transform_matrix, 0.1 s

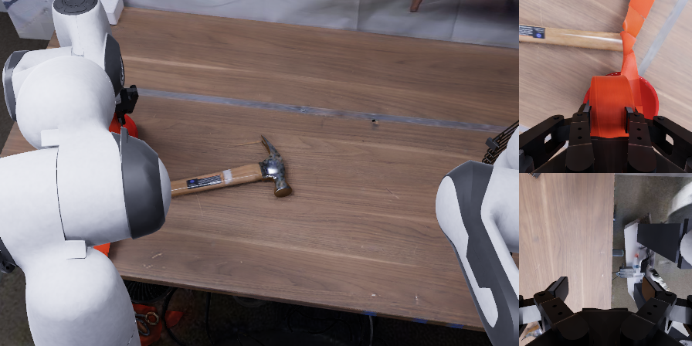R 327 -253 315, -1 2 -100, -100 0 1, 85. L 561 430 179, 0 4 -100, -42 91 3, 31. Camera -139 32 1241, 50 7 -86, 13 -99 0
right matrix: -0.005 -1.000 -0.009 0.327 -1.000 0.005 0.024 -0.253 -0.024 0.009 -1.000 0.315; gripper: 0.085
left matrix: -0.906 -0.423 -0.001 0.561 -0.423 0.905 0.037 0.430 -0.015 0.034 -0.999 0.179; gripper: 0.031

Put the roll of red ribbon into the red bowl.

left matrix: -0.920 -0.392 0.000 0.580 -0.392 0.920 -0.004 0.445 0.001 -0.004 -1.000 0.177; gripper: 0.000
